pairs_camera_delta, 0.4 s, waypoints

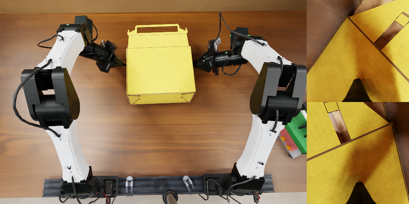R 158 -150 803, -88 9 46, 42 57 71, 0. L -114 -151 790, 71 18 68, 53 -78 -33, 0. Camera 791, 0 -31 -95

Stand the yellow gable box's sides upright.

R: position x=-19 y=-7 z=-39 rotation rx=+7.8 ry=-4.1 rz=-4.8 | L: position x=+30 y=+7 z=-33 rotation rx=+5.7 ry=+6.2 rz=+4.2
